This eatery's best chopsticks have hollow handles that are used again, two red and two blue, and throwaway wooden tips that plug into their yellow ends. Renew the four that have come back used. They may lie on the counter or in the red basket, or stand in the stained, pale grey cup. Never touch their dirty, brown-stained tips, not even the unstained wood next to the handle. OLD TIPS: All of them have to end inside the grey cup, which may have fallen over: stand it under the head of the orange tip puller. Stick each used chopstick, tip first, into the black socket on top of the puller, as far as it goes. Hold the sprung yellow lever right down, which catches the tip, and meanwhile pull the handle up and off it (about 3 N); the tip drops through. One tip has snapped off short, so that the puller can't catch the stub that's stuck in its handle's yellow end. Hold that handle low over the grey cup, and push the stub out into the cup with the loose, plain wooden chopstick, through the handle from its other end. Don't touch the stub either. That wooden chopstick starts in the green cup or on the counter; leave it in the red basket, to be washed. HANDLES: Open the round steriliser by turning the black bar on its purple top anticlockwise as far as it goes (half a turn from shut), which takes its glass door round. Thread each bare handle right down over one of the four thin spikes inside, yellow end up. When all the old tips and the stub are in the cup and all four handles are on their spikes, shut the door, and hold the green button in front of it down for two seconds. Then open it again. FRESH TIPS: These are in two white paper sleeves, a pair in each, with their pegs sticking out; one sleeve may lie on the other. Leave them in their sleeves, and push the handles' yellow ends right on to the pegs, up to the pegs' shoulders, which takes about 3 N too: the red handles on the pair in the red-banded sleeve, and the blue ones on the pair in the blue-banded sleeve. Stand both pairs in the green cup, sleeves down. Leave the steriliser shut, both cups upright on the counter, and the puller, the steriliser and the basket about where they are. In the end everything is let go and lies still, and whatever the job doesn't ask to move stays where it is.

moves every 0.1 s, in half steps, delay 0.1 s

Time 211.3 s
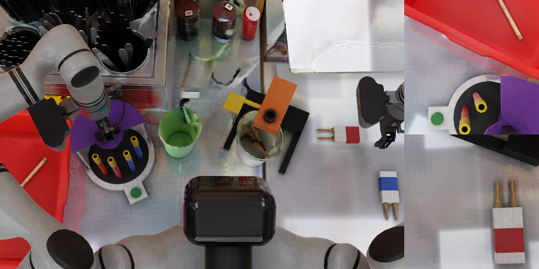C571 R600794355499600499505501600055e613686310 L450765345500600500457500590012e407678315

R496500508
R496498508
R496498508
R498498508
R498498508
R498498508
R496496506
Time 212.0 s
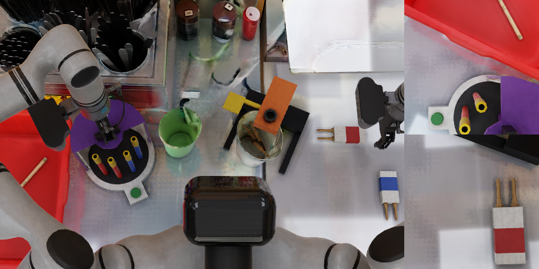C571 R600795355499600499504501600055e612687311 L450765345500600500457500590012e407678315

R496496506
R498496508
R500496508
R500496508
R498496508
R498496508
R498496508
R498496508
R498496508
R498498506
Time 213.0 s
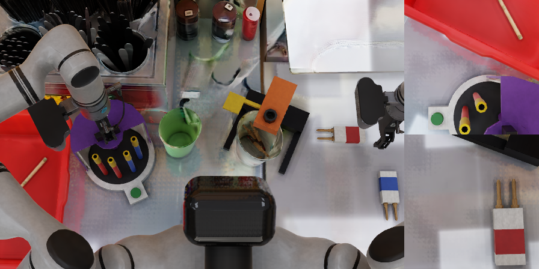C571 R600795355499600499504501600055e612687311 L450765345500600500457500590012e407678315

R500498504
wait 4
R476506505 L500500500500500500519
R452512508 L500500500500500500519
R436522507500496500500 L500500502500500500516
R440526505 L502500506
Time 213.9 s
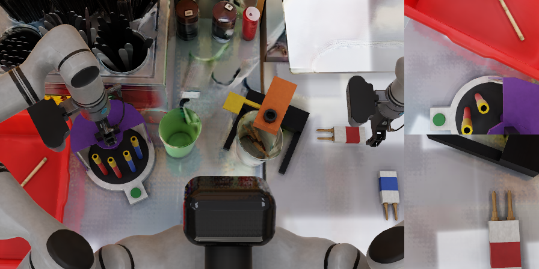C571 R593796357500600500505500600055e610688313 L450765344500600499457501590029e407677315

R460540502 L502470506
R480552501500496500500 L502440504
R496540496 L500450508
R496522494 L500480508504548500500
R500510496 L500496506502594500500
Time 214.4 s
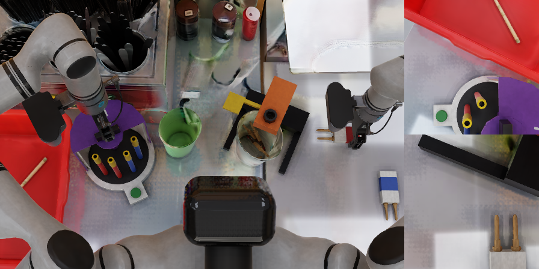C571 R587804358500600501502499600055e606693316 L450757344500600499471501596030e407674315

R500508496 L500500506502606500500
R500506494 L500500504500604498500
R500504496498500500460 L502500504500606498500
R500504496498500500460 L502500504500604498500
R498502494498500500460 L502500504502604500500e498518500
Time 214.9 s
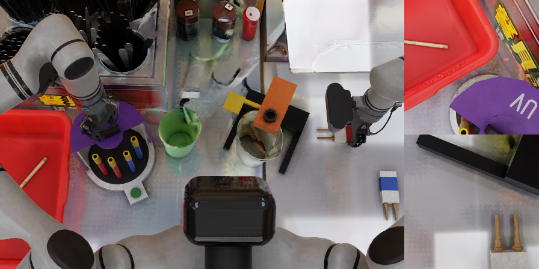C571 R588805358500600501502499600041e605694316 L449757344500600499558501582030e406674314

R496502496498500502463 L502500504502606500500e498520500
R498502496498500502463 L496482506514566497494
R498502496500500500463 L489460509528526491494
R498502496 L467470514535514490500
R500502496 L455490518537512490500
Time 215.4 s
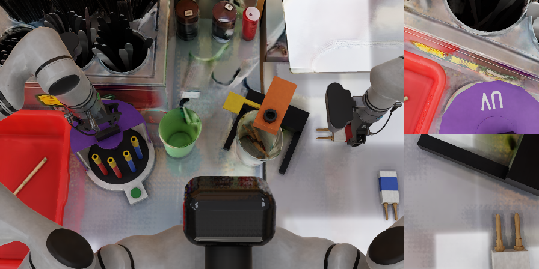C571 R587805358499600500502500600038e606693315 L449751346506599515595490529024e399675305

R502472496502502504490 L449508515530508494500
R500442496506504508490 L451516512524506495500
R504426498508506508490 L457518512524506493500
R508456496504504504490 L472512507514502497500
R495458490507506510490e536482462 L468514502516502497500
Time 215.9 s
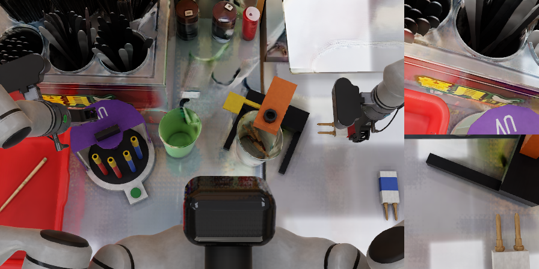C571 R586795358495600504504496600038e612687311 L439754348513593534596480519024e389676283

R477448479513510521490e551476437 L466514508526508493500
R487454479513510517490 L460520498520504495500
R485460473511512517490 L464520494522502495500
R463456470515512525490 L468516494530506494500
R473468475511510519490 L471516488522502493500
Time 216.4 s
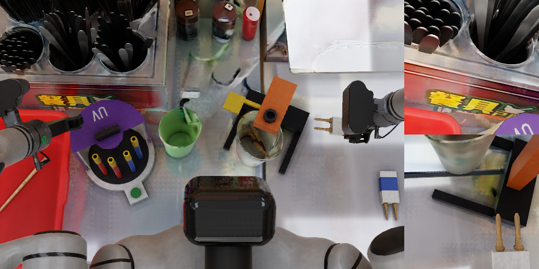C571 R579783354479596516512486598038e621681299 L432757349519584551596474506024e387680262

R475472471511510519490 L477512483524498495500
R459464470515512527490 L483506479532502498500
R471476472509510520490 L485508475522500497500
R471480472507510520490 L492506468524496495500
R453470472513512527490 L502504460534498500500
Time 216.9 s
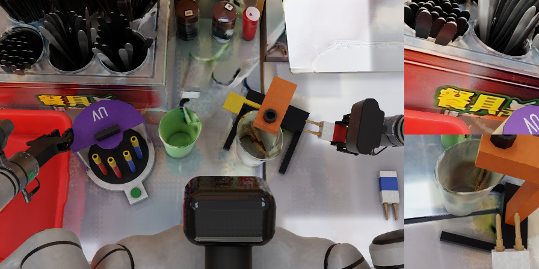C571 R570775348463588529523479595038e627677284 L428760343524570568596471496024e394684239

R469480472507510520490 L496508464520492497500
R469482474507508520490e507516444 L498506466522490501500e502468496
R453472474511512529490e506528430 L518510455532496508500e515506479
R459484472505510522490 L520506461524502507500
R465488476503510520490 L524506471524496507500
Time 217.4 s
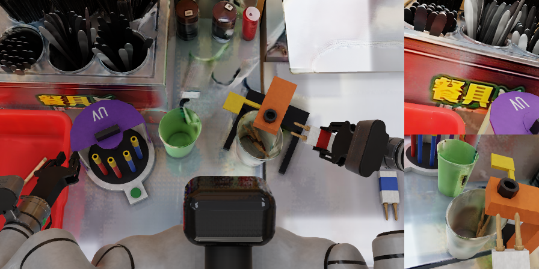C571 R559768341447575540536477590038e628680268 L432764331520552583596474493024e401682229

R453478480509508524490 L532518464528494509500e555568445
R451482475505508526490 L536524460524494505500
R455484480505510526490 L538522470526494509500
R451482481505508526490 L542528470525492511500
R447482479505508528490 L548536466524492509500
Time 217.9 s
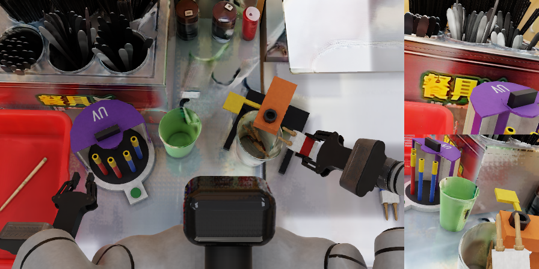C571 R548763337436560548545478587038e626689256 L440771321512536592599485493024e413697221

R467488488503506518490 L529514485516494505500
R461488486501508520490 L532520496518494507500
R445484485507508526490 L538534496525492513500
R447486483505506526490e449570441 L546534498521494511500
R443492487502508530490 L530510536522492509500e567568521
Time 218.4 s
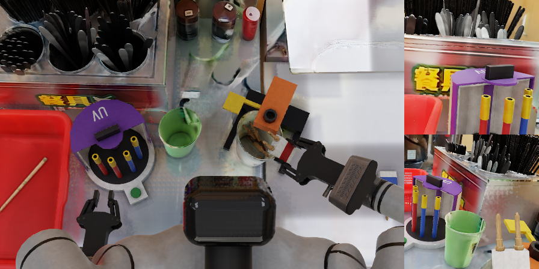C571 R536759333429545554552484584038e617703243 L449780317504522597600494497024e427714220

R434494493506510534490 L519506559521492511500e560566533
R444494493503508528490 L514500549516494509500
R446500503505510528490 L511494525508498502500
R438512507508510530490 L502494506
R444508505505508528490 L500496502
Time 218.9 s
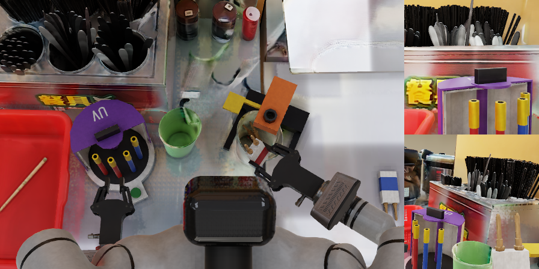C571 R523761332424524561560490579038e599719235 L452782325500513599600500500024e437724225

R447504519505508526490 L500496502
R447510525507510524490
R443508525507510524490
R461500518505506518490
R471496519503504512490
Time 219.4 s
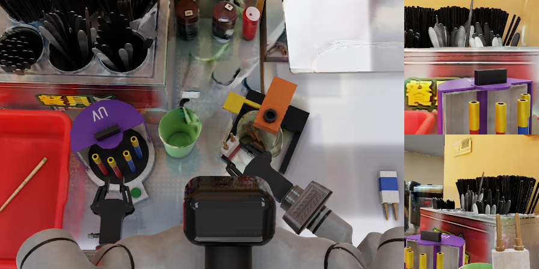C571 R511764336426508566566497575038e581731235 L451781325500512599600500500024e437724225

R475496523504504508490
R477496523504502508490
R479496517504502508490e499512520
R483494513504502506490e507508516
R486498509 Le490502505
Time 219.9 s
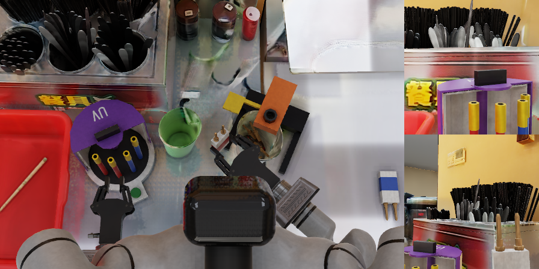C571 R506764341427502568568499573038e576734239 L451781325500512599600500500024e436724225

R489500509 Le490502505
R488498507500500504490
R488498507502502504490
R488496507
R492494508e515504513
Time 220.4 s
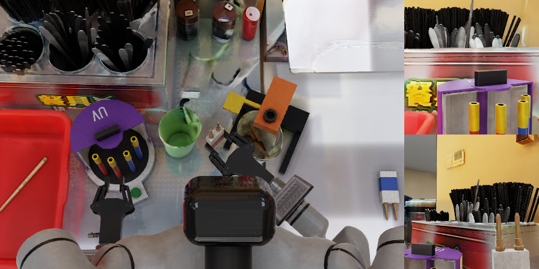C571 R504765343428500569569499572038e576736241 L451781325500512599600500500024e435724225

R496498504e519502511
hold
hold
hold
hold
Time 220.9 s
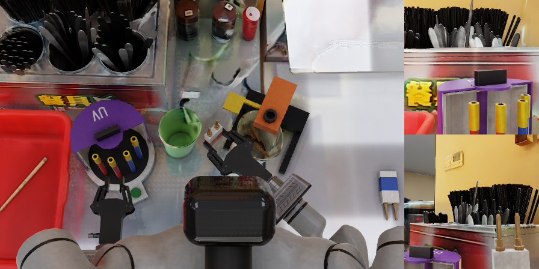C571 R504764343428500569569500572038e578736242 L451781325500512599600500500024e435724226

L497502518
L496504536
L498502546
L500500546
L500498530
L499500512
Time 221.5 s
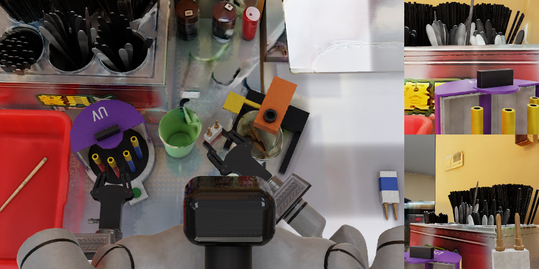C571 R504764343428500569569500572038e578736242 L451782334500512599600500500024e435726228

L500502502500500500476
L500500500500500500476
L500498502500500500486
L500498502500500500490
L500500500500500500490
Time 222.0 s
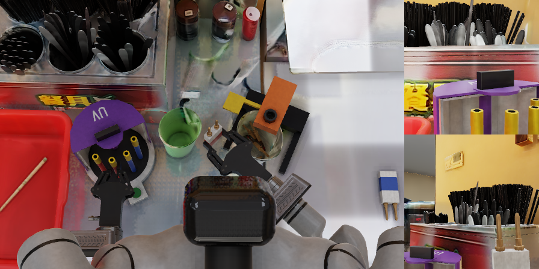C571 R504764343428500569569500572038e578736242 L451782334500512599600500500011e434726229

L500500500500500500490
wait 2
L500488500
L500476500
L500460500
L500450498
L498446498
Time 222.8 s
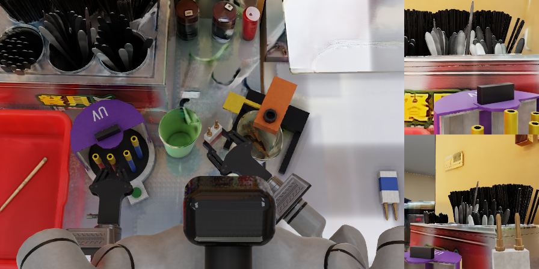C571 R504764343428500569569500572038e578736242 L451776334500512599600500500011e434723225

L498448498
L498450496e508466468
L500450496e512464469
L504440468500504494490
L507430440501508488490
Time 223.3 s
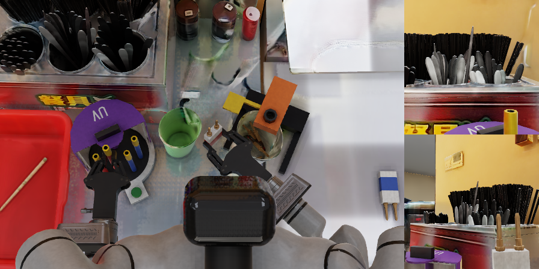C571 R504764343428500569569500572038e578736242 L452761333501511599600499499011e433714218

L528428467499516482490
L546426508501522476490
L558432539501524472490
L563440553501524472490e471514521
L567444556503522472490e481532527
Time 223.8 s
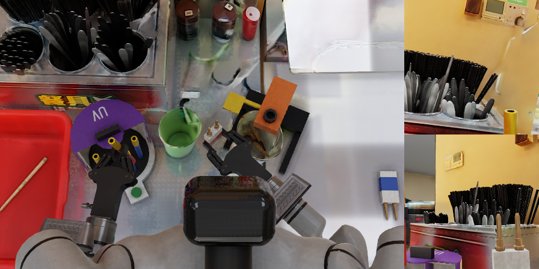C571 R504764343428500569569500572038e578736242 L461742333518508598596479484011e422704217

L569446554503522474490
L566454543503520474490
L562458535503518476490
L553470527503516480490
L525480515487508447490
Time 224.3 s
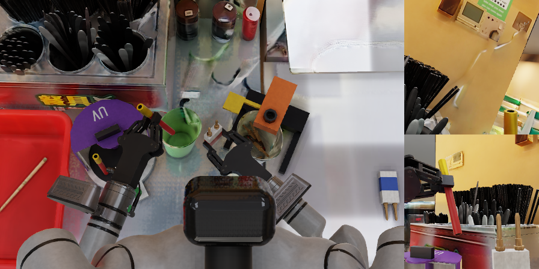C571 R504764343428500569569500572038e578736242 L477731344536500593585459467011e418713225

L508494504466504412490e485506517
L500500500457502400490e483500515
L500500500459502402490
L500498500459502400490
L500500500459502402490
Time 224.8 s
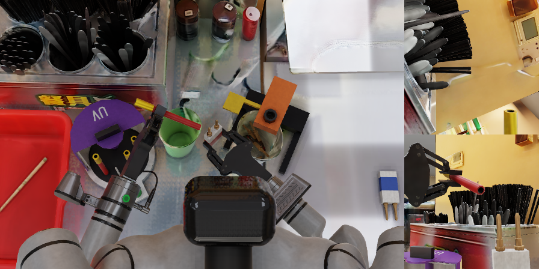C571 R504764343428500569569500572038e578736242 L479730345538499592515401492011e412715232

L500500500459502402490e481500523
L500498502459502402490e483500521
L500498500459500402490
L500498500459500402490
L500498502461502400490
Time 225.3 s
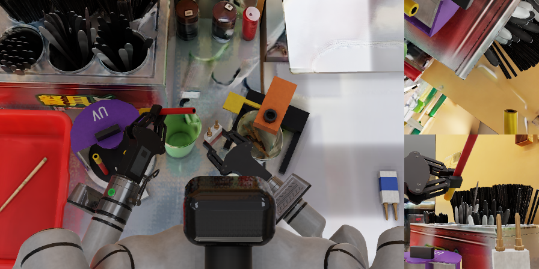C571 R504764343428500569569500572038e578736242 L479730345538499592437426525011e407715238

L500496502461502402490
L528486505477510439490e501512516
L556474511496516470490e515528513
L556472511503514482490
L558472507503514484490
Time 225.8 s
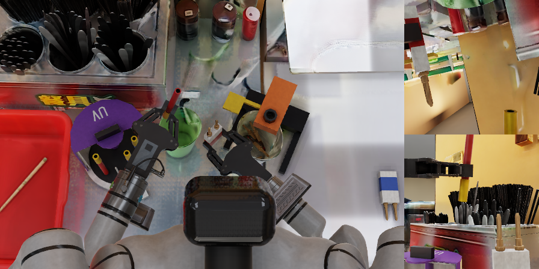C571 R504764343428500569569500572038e578736242 L486727346544495590412480542011e405718245

L564472503501514482490
L566472501499514482490
L564488499497516484490
L560500497497518484490
L552506497497516488490
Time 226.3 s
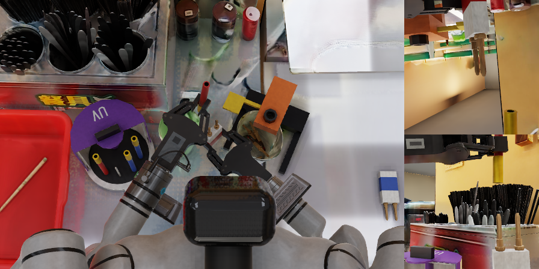C571 R504764343428500569569500572038e578736242 L502723347555489583417494555011e410725252

L536500498498510492490e513514511
L518510499498506494490e508508504
L504520500
L502522500500502500490
L502516500
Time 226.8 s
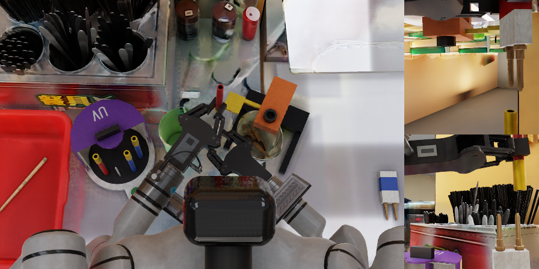C571 R504764343428500569569500572038e578736242 L507726346559488580419499559011e411728256

L502512500500502500490
L502510498
L502512498498502498490
L502512500
L502510500
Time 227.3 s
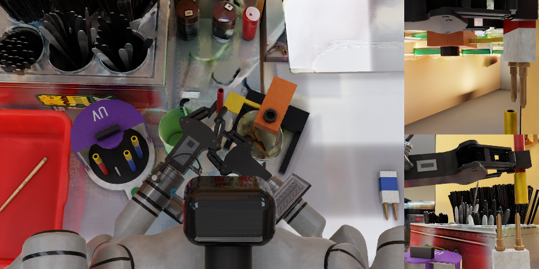C571 R504764343428500569569500572038e578736242 L508730346560488579420500561011e410728259

L502506500
hold
Le503500490
Le503500490
hold
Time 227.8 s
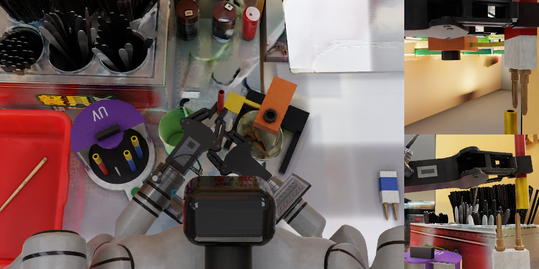C571 R504764343428500569569500572038e578736242 L508731346560488579421500561011e410728259

hold
hold
L496498498502502498490
L492498496
L490498493504500500490
L494498496
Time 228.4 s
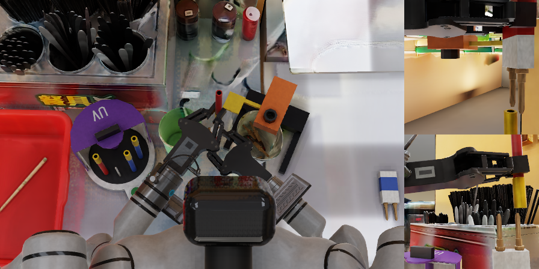C571 R504764343428500569569500572038e578736242 L507730346560486579421500561011e409727260

hold
hold
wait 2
L500500498502502498490
L500504496
L500506498
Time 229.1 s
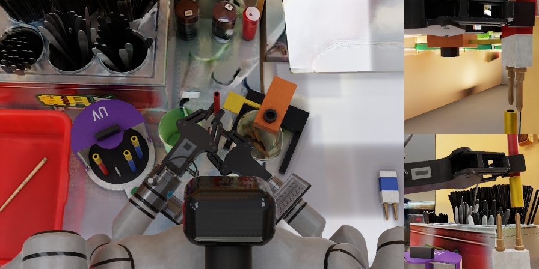C571 R504764343428500569569500572038e578736242 L506731345561485578421500561011e409727260

L500504500e507504486
L500506500e509504484
L500510500
L500510500
L500508502
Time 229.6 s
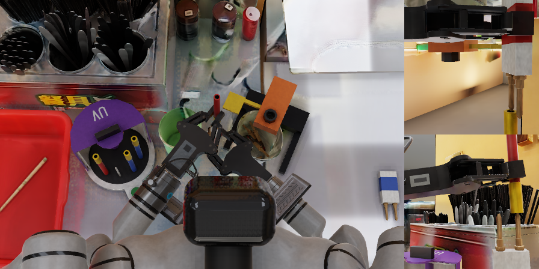C571 R504764343428500569569500572038e578736242 L506732345561485578421500562011e410727259

L502508500
L502508500
L502510500e509506490
L502510500e511506489
L500512500
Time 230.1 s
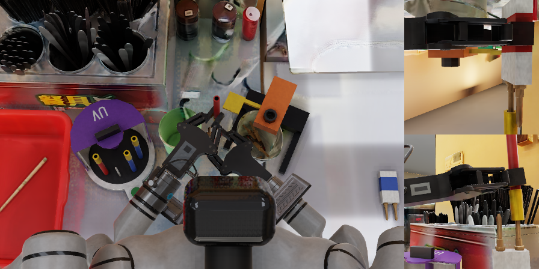C571 R504764343428500569569500572038e578736242 L506734345561485578421500562011e410728259

L500512500
L500512502
L502514502
L502514500
R500496500 L502516500e509506490
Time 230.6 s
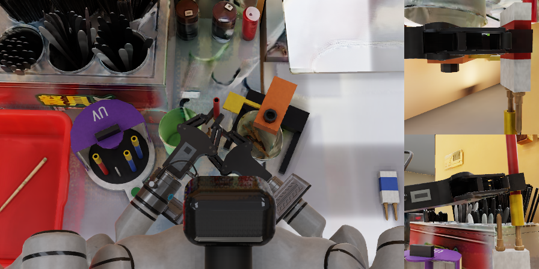C571 R504765343428501569569500572038e578736242 L506736345561484578421500561011e411729259

R500496500 L500518500e511506489
R498496500 L500520500
R498494500 L500522500
R498496500 L500518500
L502516500
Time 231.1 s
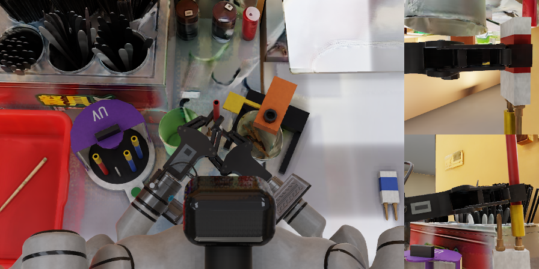C571 R504765343428500569569499572038e578736242 L506739345561484578421500562011e413730258

L502512500
R500496500 L502508500
R500496500 L500508500
R500496500 L500508500
R500496500 L500508500
R500496500 L500508500
R498496500 L500508500
R498496500 L500508500
R500496500 L500506500498500502516
